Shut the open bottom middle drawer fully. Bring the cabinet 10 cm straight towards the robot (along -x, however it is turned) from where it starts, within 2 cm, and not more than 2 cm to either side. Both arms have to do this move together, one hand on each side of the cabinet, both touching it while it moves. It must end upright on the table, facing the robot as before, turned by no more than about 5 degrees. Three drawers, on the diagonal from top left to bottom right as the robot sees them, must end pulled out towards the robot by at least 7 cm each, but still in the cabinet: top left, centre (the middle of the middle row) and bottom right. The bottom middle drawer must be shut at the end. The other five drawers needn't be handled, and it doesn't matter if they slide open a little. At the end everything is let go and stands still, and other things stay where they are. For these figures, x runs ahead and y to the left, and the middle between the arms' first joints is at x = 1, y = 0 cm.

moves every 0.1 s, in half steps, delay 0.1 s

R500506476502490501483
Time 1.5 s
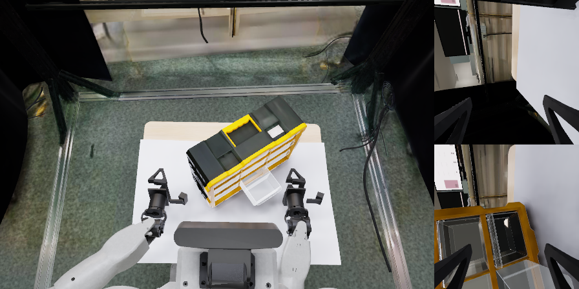C566 R567793347505538592499592462089e532780192 L444789347505534594498594466089e365751221

R497510454503478502483 L499502497
R499522434501472503472e615478417 L499504497
R503522432502472501482e635472413 L499502497
R493516439503466502474e633470426
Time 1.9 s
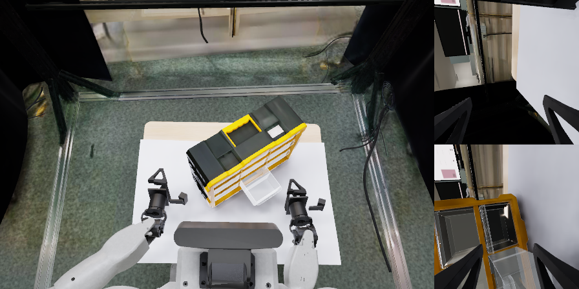C566 R567796339494537593500593463056e540778184 L444789347505534594498594466089e365751221

R486516442503462502484e614470440
R484518455502460501486e597478465
R486514474501464503495
R486512488502466504490
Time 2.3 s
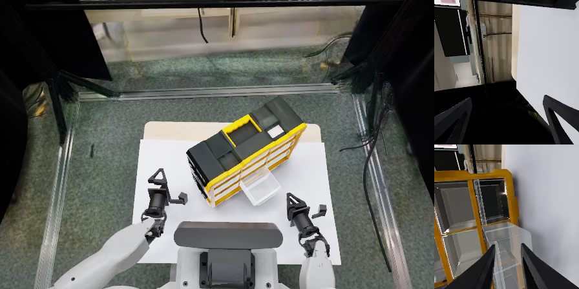C566 R563799329470534589506594466030e560773174 L444789347505534594498594466089e365751221

R483504496507464505493
R483506500505464503490
R482506502503466502494
R482502505505468503492e614488532
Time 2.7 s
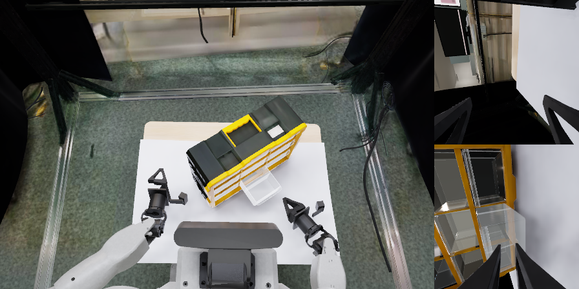C566 R559801327448531579510595470015e574773176 L444789347505534594498594466089e365751221

R485502504505472503495e621480532
R487504501503472502500e623474533
R492506502502472501494e614474539
R491504503504474501494e603474544
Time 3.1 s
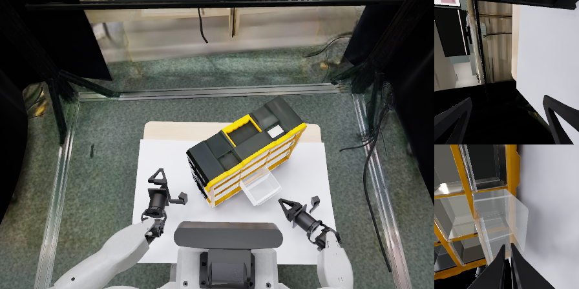C566 R555802326434527570511596473003e591770181 L444789347505534594498594466089e365751221

R491502503504474501500
R496502502503482499500
R503498507501494498500e549482521
R501494506e537484513
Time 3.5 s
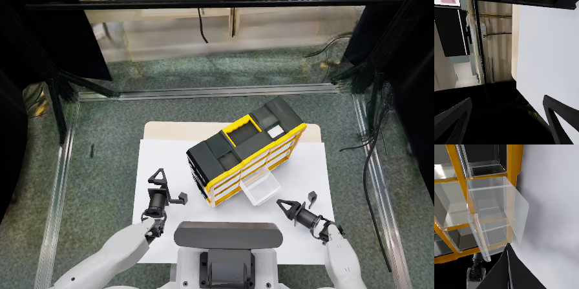C566 R553803326424525560513596477000e605767188 L444789347505534594498594466089e365751221

hold
R508496506
R502498504
hold
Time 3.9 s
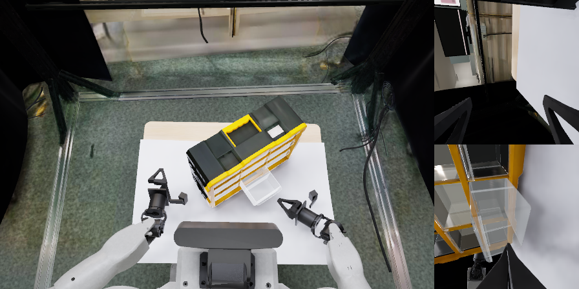C566 R554802327424526560515596477000e608765189 L444789347505534594498594466089e365751221

hold
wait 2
R485500521
R472500544
R464496563e517520567
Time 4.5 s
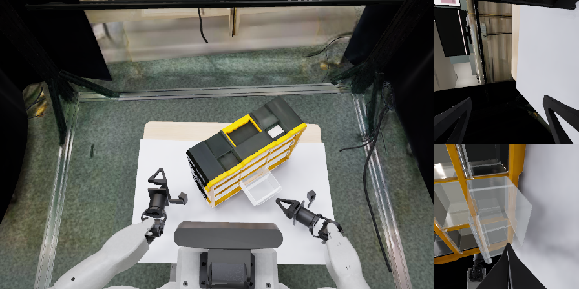C566 R551803328424526559515596477000e608766191 L444789347505534594498594466089e365751221

R465492573e520518574
R481496545
R484492548
R472494558
